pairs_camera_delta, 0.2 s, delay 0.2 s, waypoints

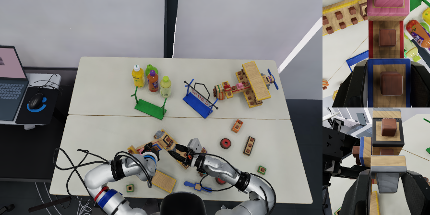R 44 163 838, -87 -34 35, 49 -56 67, 31. L -33 163 876, 12 -30 95, -64 -75 -16, 31. Camera 1048, -2 -44 -90

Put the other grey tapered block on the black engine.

R: position x=-2 y=-2 z=+1 rotation rx=-1.0 ry=+0.1 rz=-0.2 grip=-15 | L: position x=+0 y=+0 z=+1 rotation rx=+0.0 ry=+0.0 rz=-0.3 grip=-15
